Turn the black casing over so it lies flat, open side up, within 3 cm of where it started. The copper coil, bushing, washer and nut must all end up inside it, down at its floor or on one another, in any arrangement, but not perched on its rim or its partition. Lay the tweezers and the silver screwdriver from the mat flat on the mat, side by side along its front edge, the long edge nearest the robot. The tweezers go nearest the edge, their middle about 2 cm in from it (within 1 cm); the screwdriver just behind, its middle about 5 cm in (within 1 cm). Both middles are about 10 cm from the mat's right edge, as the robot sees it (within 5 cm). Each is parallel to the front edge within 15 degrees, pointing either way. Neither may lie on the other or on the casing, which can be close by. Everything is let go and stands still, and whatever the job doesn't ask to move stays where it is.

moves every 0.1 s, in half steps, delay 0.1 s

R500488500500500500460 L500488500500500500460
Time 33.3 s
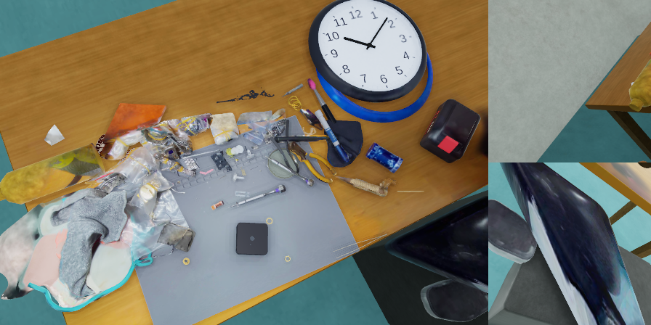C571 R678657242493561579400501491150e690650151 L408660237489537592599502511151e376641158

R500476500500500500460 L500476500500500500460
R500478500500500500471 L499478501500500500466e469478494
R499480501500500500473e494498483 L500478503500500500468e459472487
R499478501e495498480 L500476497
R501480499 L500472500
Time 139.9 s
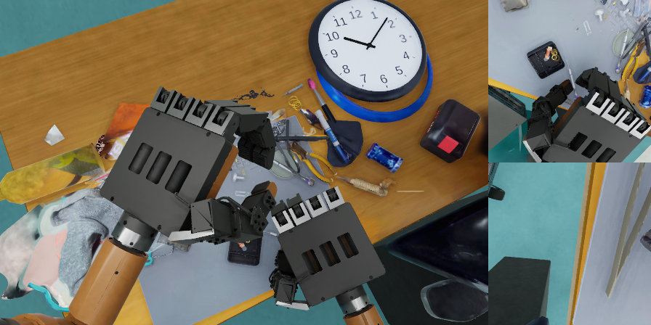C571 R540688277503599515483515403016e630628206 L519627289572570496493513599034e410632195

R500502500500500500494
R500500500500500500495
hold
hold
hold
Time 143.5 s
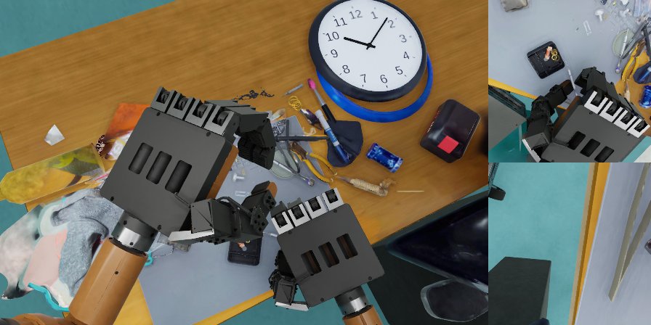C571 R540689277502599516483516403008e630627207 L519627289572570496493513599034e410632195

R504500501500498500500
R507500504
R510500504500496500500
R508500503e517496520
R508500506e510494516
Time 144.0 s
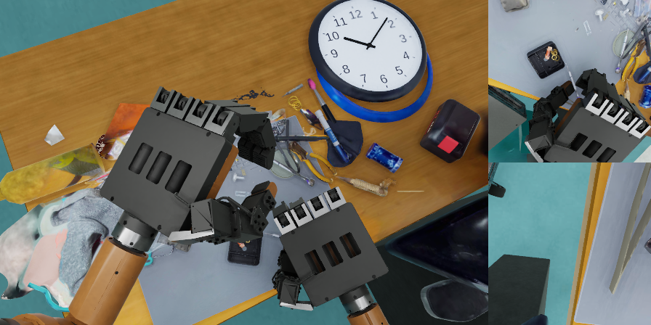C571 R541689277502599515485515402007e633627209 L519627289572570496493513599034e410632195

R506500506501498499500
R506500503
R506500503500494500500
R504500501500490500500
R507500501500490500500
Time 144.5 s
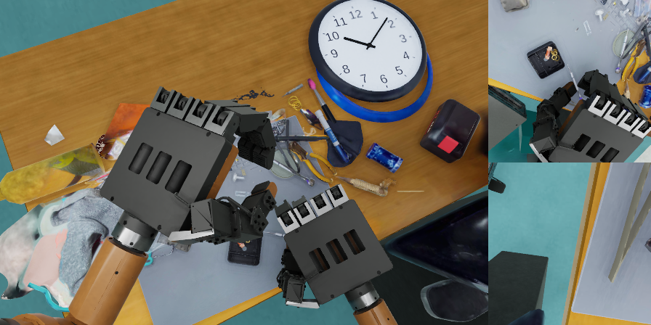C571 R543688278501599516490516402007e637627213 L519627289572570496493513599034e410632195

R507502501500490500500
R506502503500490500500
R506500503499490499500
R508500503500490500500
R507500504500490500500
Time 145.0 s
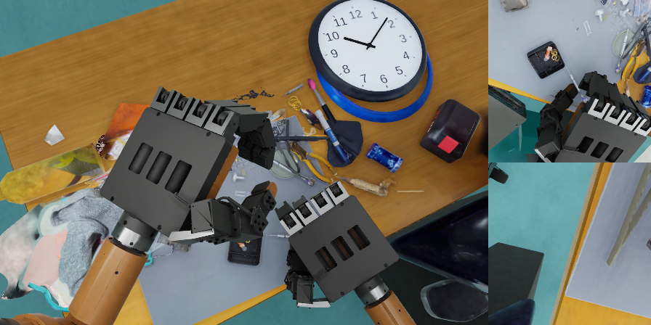C571 R544688278499599516499516401007e645627218 L519627289572570496493513599034e410632195

R504502501
R504500501500486500500
R503500500500474500500
R507500504501472499500e552500519
R507500504501472499500e548502515
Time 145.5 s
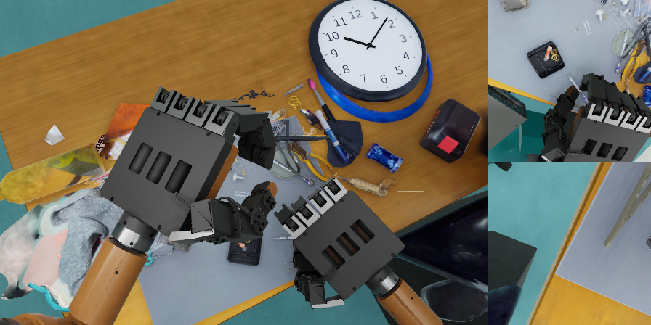C571 R544688278497599515518516403007e652626222 L519627289572570496493513599034e410632195

R507502501500486500500
R506502503
hold
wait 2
R500500494500486500500
R502500487500474500500
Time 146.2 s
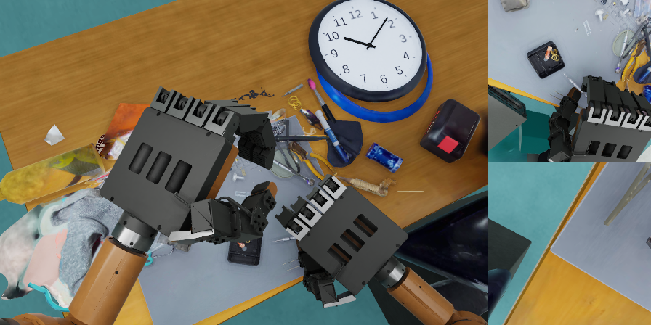C571 R544688277495599514528515405007e658626224 L519627289572570496493513599034e410632195

R507500490501472499500
R506498492501470499500
R506498497501484499506
R504498504503498497506
R500496500500500500507
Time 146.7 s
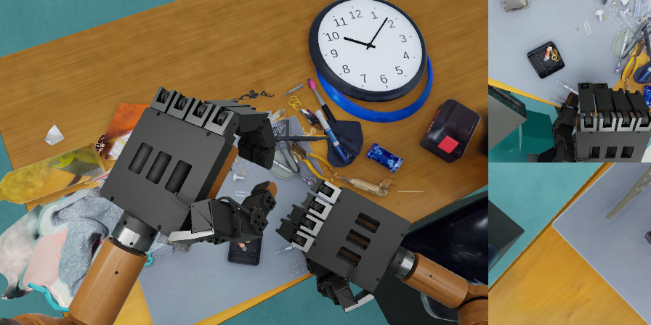C571 R545688275493599514545516412014e664624227 L519627289572570496493513599034e410632195

R500496500e507510493
R500496500e507510493
R500494500
R500488500
R500484500
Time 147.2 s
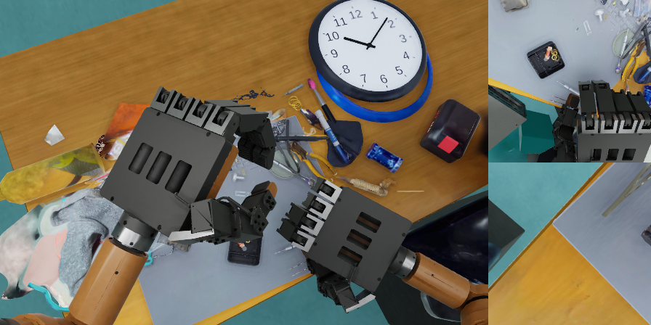C571 R545686275493599514545516412019e665624226 L519627289572570496493513599034e410632195

R500476500
R500472500
R500472500
R500472500e511498503
R499470501e511498503
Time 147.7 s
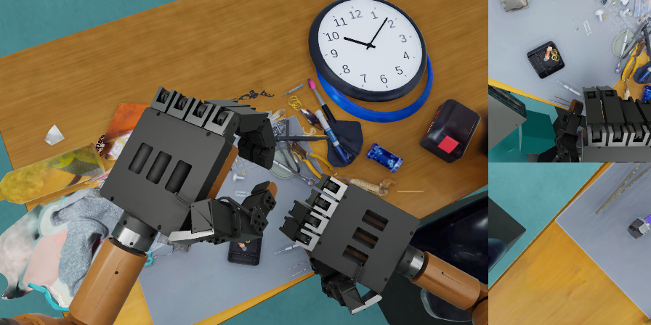C571 R546679275493599514545516412019e667622229 L519627289572570496493513599034e410632195

R500480500
R500490500
hold
hold
hold
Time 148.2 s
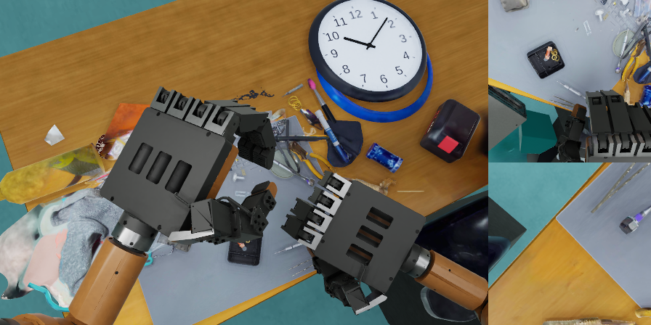C571 R545677275493599514545516412019e669621229 L519627289572570496493513599034e410632195

hold
R506490500500500500540
R511480500500500500540
R514476500500500500515
R516476502
R516476502
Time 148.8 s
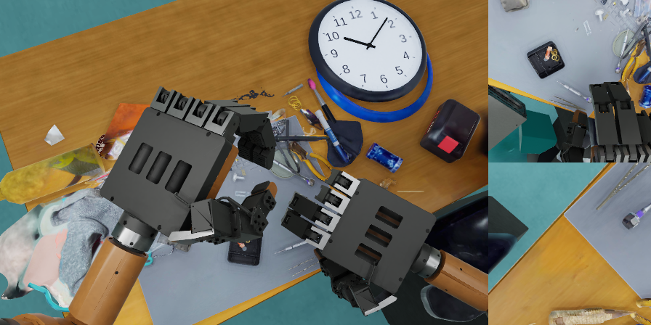C571 R548672275493599514545516412061e672619231 L519627289572570496493513599034e410632195

R514476500e521498502
R514476500e521500499
R513476499
R508484500
R510484501500500500529
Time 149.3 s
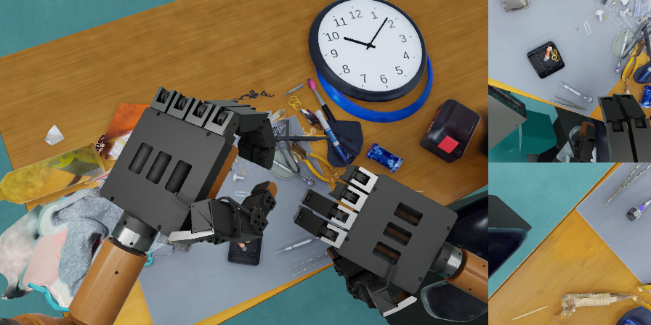C571 R552666275493599514545516412061e678616232 L519627289572570496493513599034e410632195

R514478500500500500529
R514476500500500500510e520494500
R514476500e520498500
R513476499
R514476500
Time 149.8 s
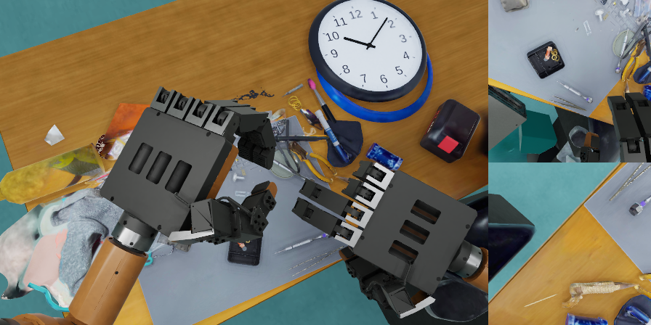C571 R555660275493599514545515412091e682613233 L519627289572570496493513599034e410632195

R514476500
R514476500
R510484501
R504494501
Re501508496
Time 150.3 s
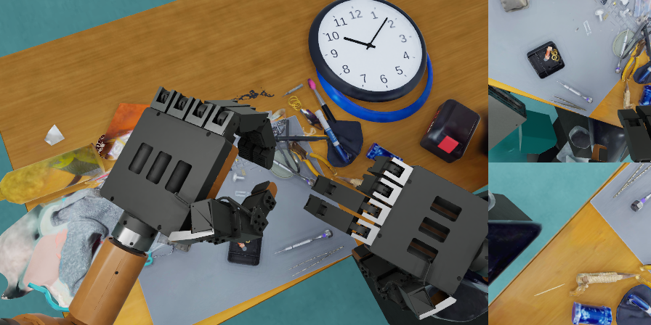C571 R558655275493599514545516412090e685610235 L519627289572570496493513599034e410632195

Re501510496
hold
hold
hold
hold
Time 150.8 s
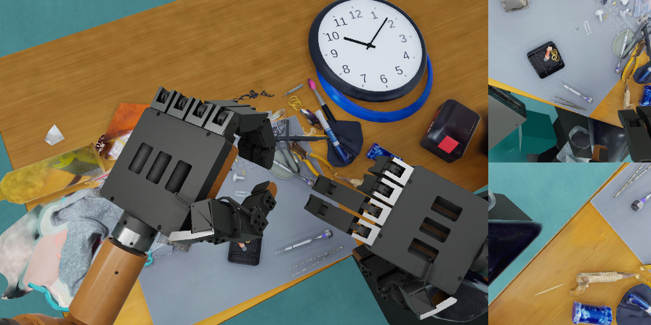C571 R558655275493599514545516412090e685611234 L519627289572570496493513599034e410632195

hold
hold
hold
hold
hold
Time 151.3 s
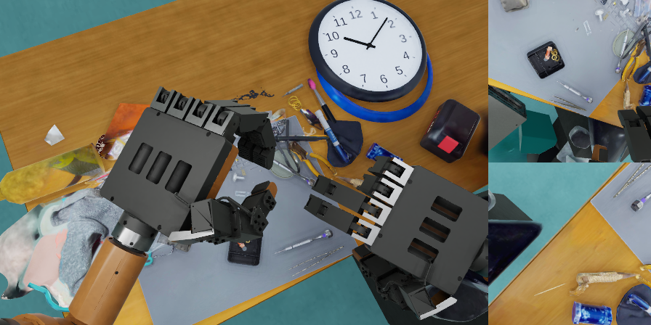C571 R558655275493599514545516412090e685611234 L519627289572570496493513599034e410632195

hold
hold
hold
hold
hold
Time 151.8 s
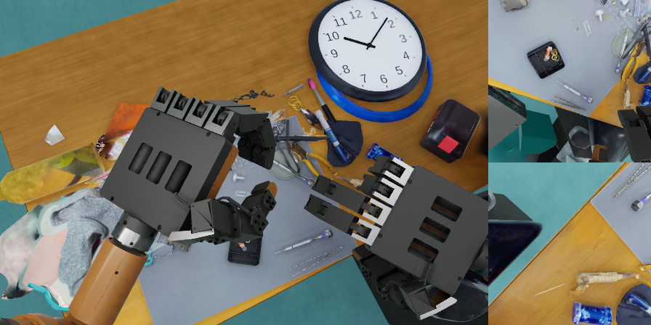C571 R558655275493599514545516412090e685611234 L519627289572570496493513599034e410632195

done
